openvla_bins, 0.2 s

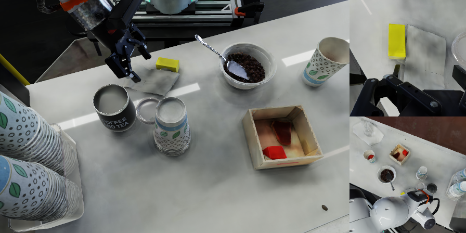R -85 -130 621, 52 56 65, -25 82 -51, 83. Camera 532, -2 -46 -89

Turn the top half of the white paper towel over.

129 128 128 128 128 128 255
